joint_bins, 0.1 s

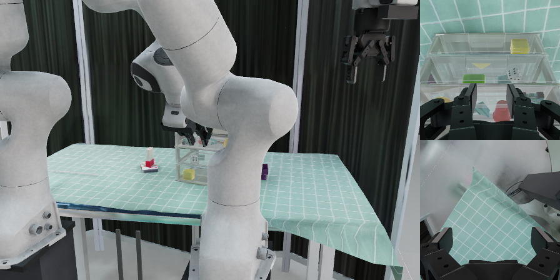R joints -30 -42 -18 -142 -13 102 56, 203 -528 373, -1 -1 -100, -61 79 0, 85. L joints 7 -6 -52 -150 79 164 26, 354 -93 162, 59 -9 -80, 18 98 2, 34. Camera -732 -339 468, 95 18 -26, 19 -98 0

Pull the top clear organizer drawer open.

128 128 128 128 128 128 128 255 128 131 129 129 130 126 128 102
